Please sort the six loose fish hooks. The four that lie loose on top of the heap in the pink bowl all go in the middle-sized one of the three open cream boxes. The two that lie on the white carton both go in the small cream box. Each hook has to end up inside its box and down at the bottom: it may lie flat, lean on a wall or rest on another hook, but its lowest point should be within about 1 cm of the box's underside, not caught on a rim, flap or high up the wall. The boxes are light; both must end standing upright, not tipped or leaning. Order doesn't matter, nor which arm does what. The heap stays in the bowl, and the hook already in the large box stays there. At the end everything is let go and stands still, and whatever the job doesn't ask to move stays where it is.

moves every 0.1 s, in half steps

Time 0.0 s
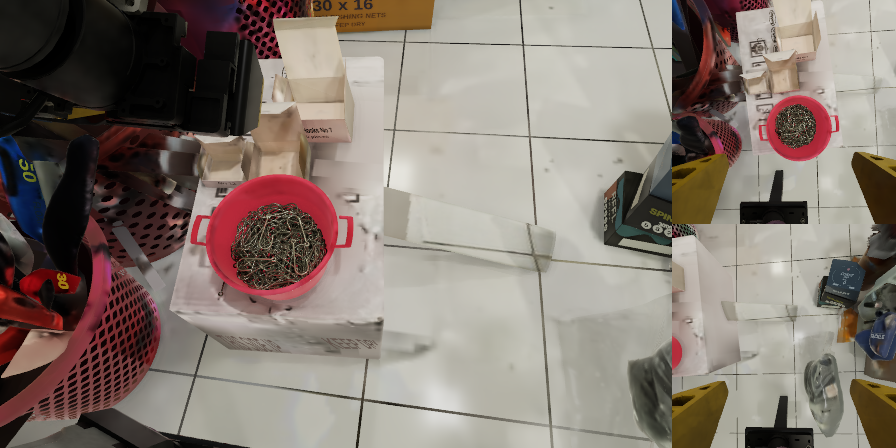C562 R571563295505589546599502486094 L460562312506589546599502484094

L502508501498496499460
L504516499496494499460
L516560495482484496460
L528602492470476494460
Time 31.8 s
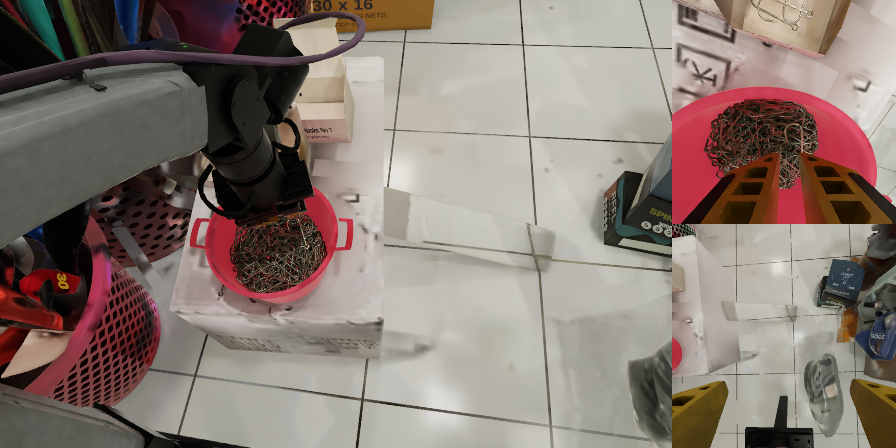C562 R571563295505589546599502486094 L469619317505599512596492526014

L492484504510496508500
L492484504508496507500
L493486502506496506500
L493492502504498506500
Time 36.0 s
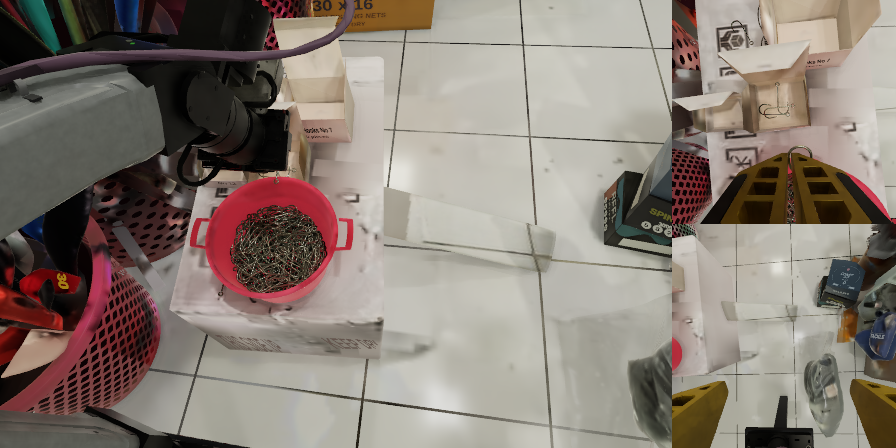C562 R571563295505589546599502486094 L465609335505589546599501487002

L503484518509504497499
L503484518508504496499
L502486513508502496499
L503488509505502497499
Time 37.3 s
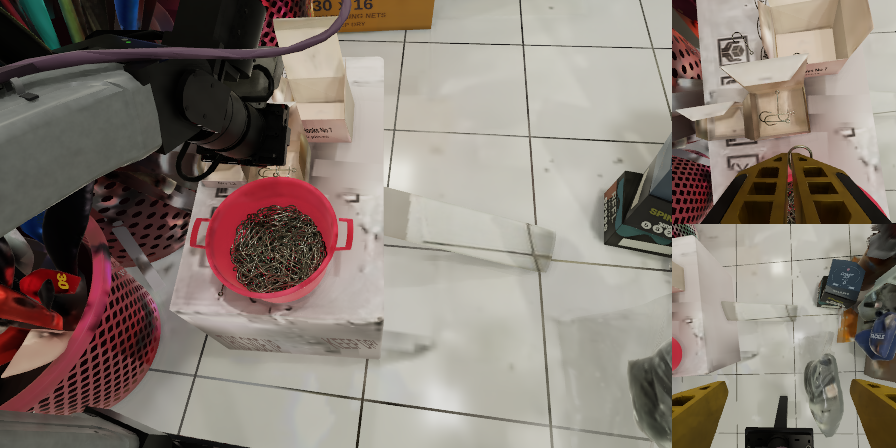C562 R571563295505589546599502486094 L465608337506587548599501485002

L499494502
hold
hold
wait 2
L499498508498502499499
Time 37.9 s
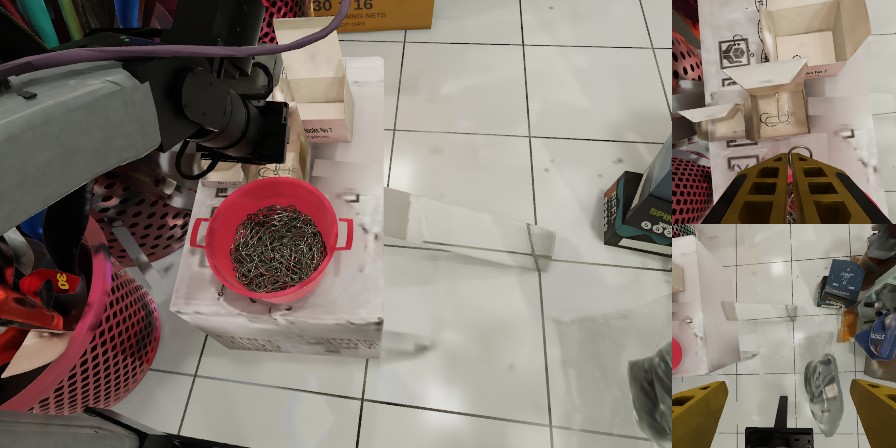C562 R571563295505589546599502486094 L465607337507587549599501485002

L497496516
L491522554504506499499
L484558581507508498499
L491608573504506501499
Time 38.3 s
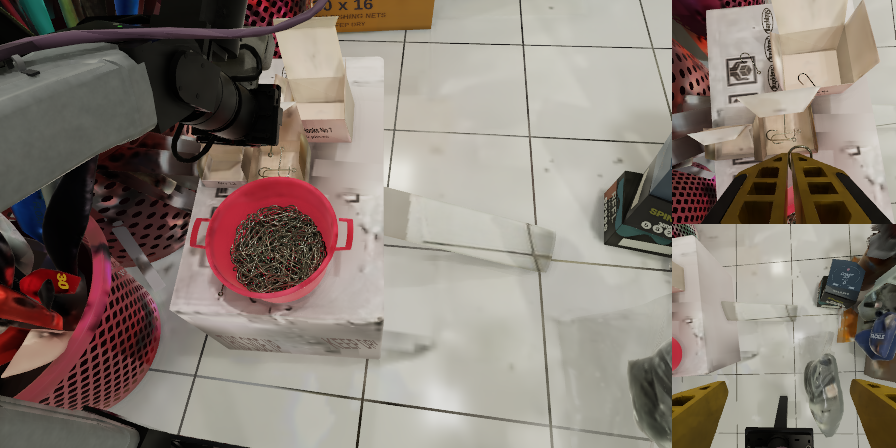C562 R571563295505589546599502486094 L462609346508585552599500486002

L503630554502506501499
L514612528502506501499
L515596513497506501499
L512570508
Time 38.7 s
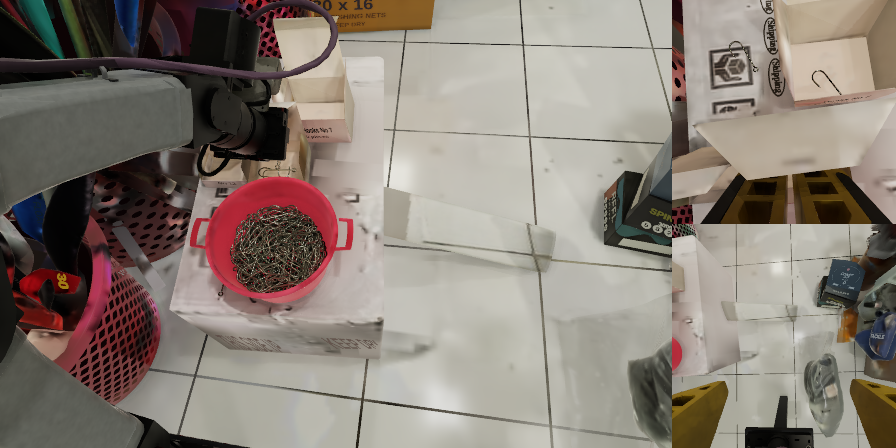C562 R571563295505589546599502486094 L461623351507586551599500485002

L510560501497504501499
L508552490495504503514
L506548483491504503508
L506542481491504503500
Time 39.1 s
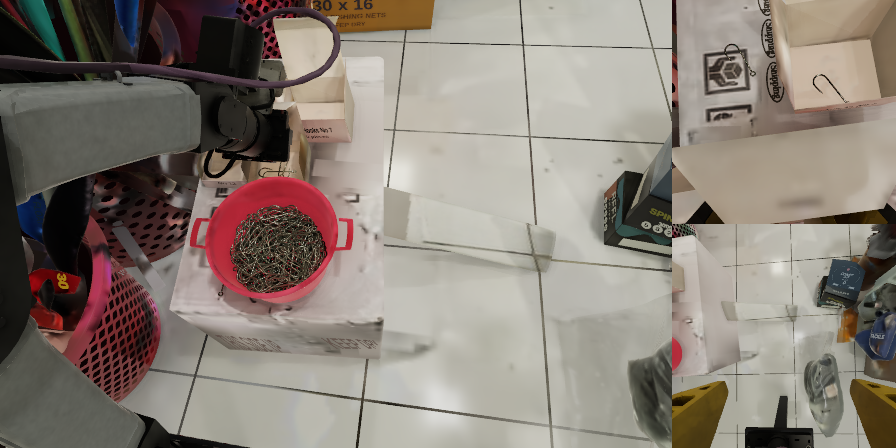C562 R571563295505589546599502486094 L462626353508585553599500485012

L506540481491504503500
L506538483491504503500
L506540483491504503500
L506540483491504503500
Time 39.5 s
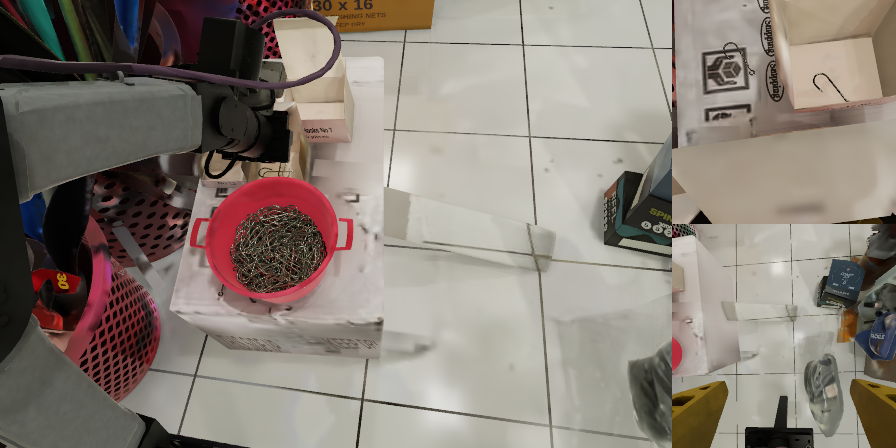C562 R571563295505589546599502486094 L462627352508585552599501485009

L504534482493502502500
L503522486
L502506494
L501498503
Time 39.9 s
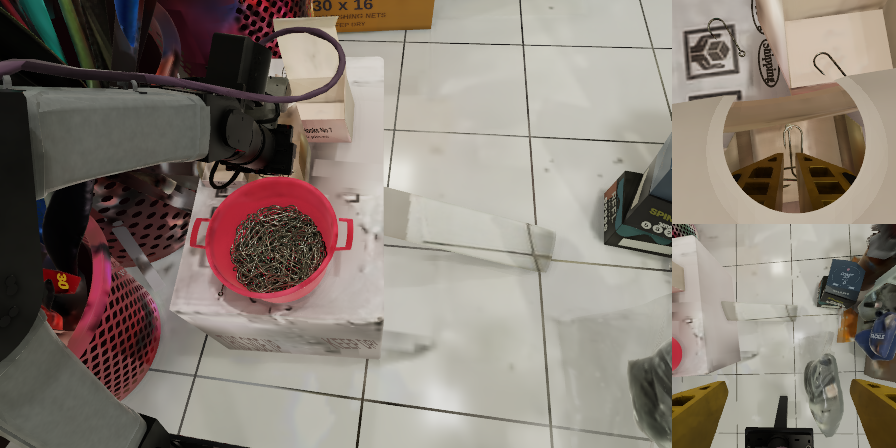C562 R571563295505589546599502486094 L462631350507587549599501484009

L501498503
hold
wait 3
L498488493496500501500
L496476486493500502500
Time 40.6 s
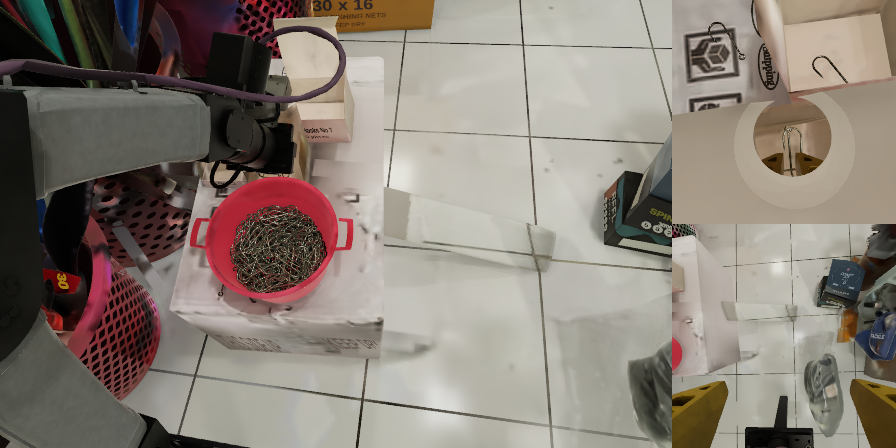C562 R571563295505589546599502486094 L463631350508586550599501484009

L496458480493500502500
L496436482
L496404488502496501506
L496384492506492502506
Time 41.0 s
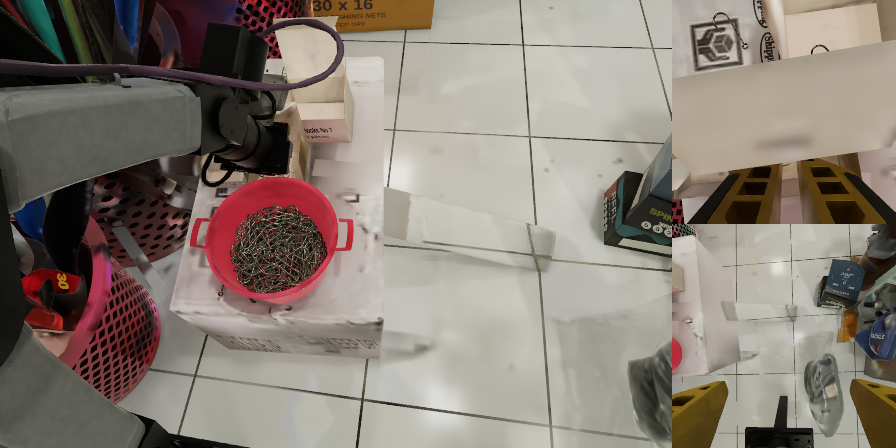C562 R571563295505589546599502486094 L462625347507589546599501483012

L493386496507486504500
L489398496506482506500
L482408528510472508500
L477408562514466509500
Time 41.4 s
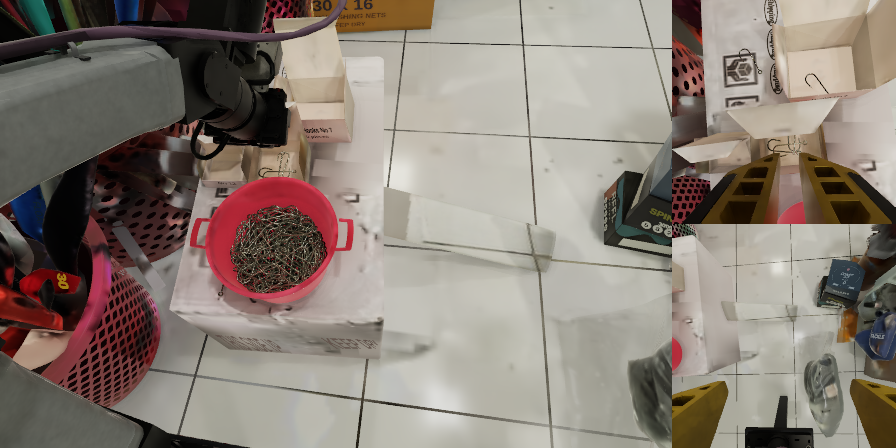C562 R571563295505589546599502486094 L463611350503586551599503490014

L474434605520468504500
L472476628521472501500
L462528614513482498500
L455546605512488496500
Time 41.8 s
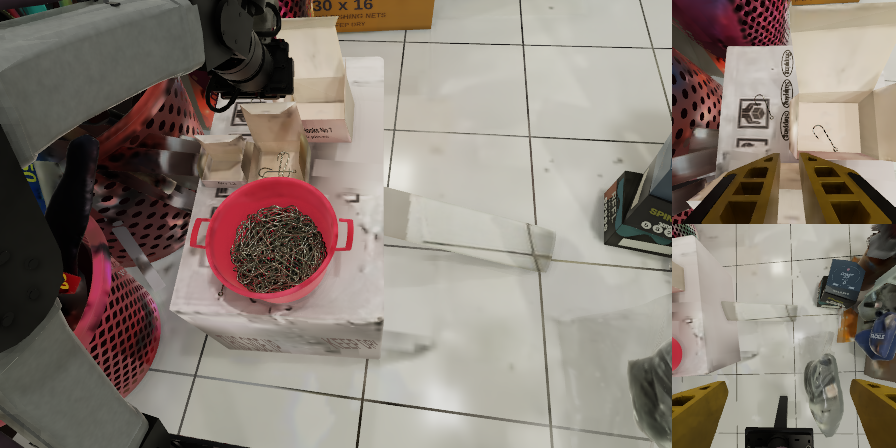C562 R571563295505589546599502486094 L463609365498582557600504498014

L451536591513494492500
L461522586516500490500
L470512572516506490500
L476512559515508492500
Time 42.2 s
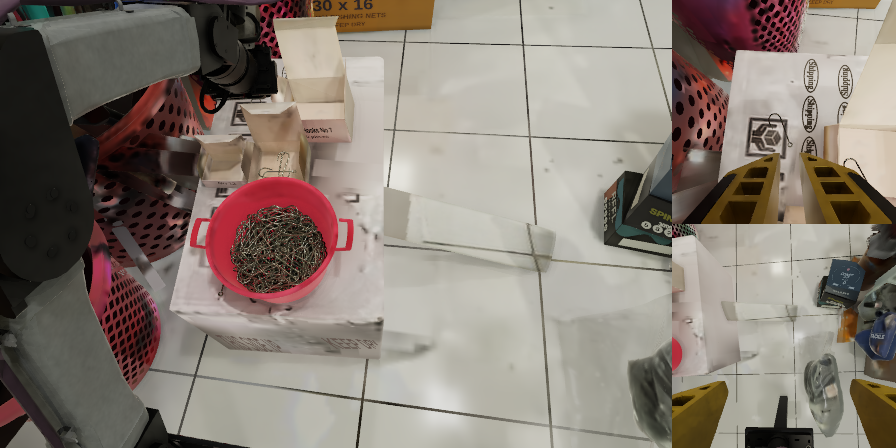C562 R571563295505589546599502486094 L454619376498581559600501502014

L479516546511508493500
L481524538506508494500
L481526532506508494500
L477520532508508494500
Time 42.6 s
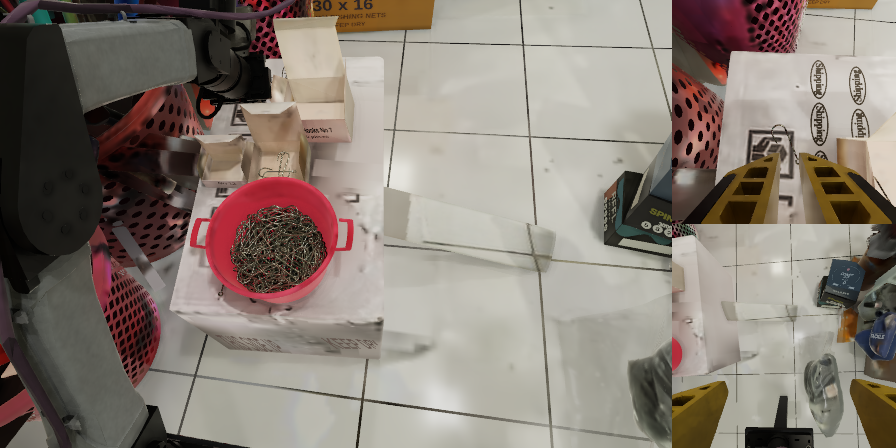C562 R571563295505589546599502486094 L452625380503580559600497499014

L475518523506506496500
L476524515503502499500
L483520507
L488514504
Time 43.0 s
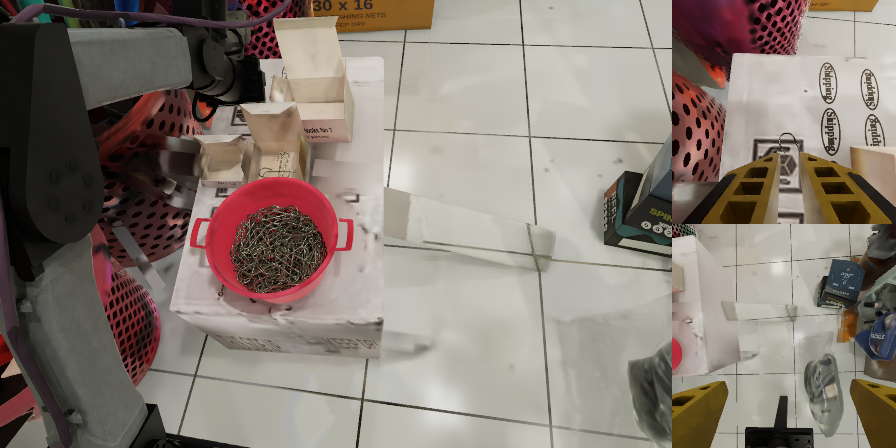C562 R571563295505589546599502486094 L449628381504580560600496498014

L491506503
L490502505
L490502505
L491504503
L491504503
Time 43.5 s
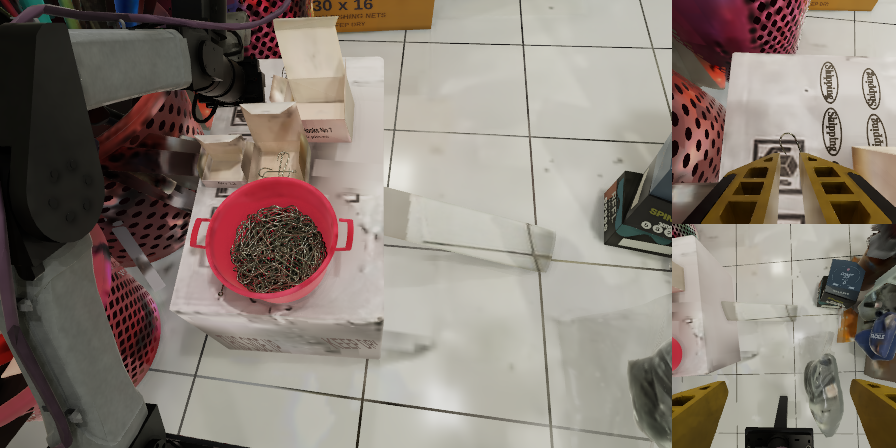C562 R571563295505589546599502486094 L449628382504579561600496498014

L491502503
L496502501
hold
hold
